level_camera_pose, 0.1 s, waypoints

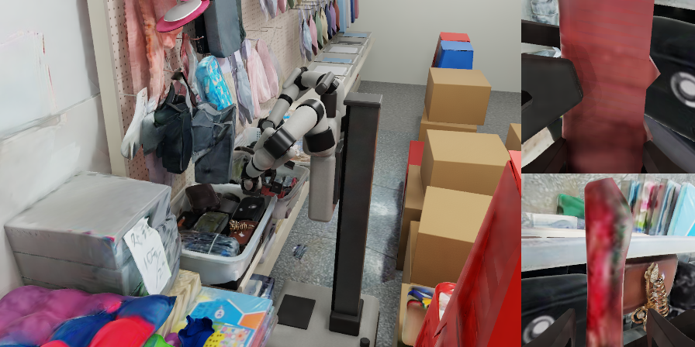R 30 911 1769, 0 76 -65, -5 -65 -76, 38. L -21 914 1763, 5 65 76, -25 75 -62, 36. Camera 1750, 0 43 90, 100 0 0
R507728692500576435495435424038 L495728691505565576475575438036

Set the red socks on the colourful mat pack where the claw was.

R508726695500576435495435424042 L494728691505565576474574438032
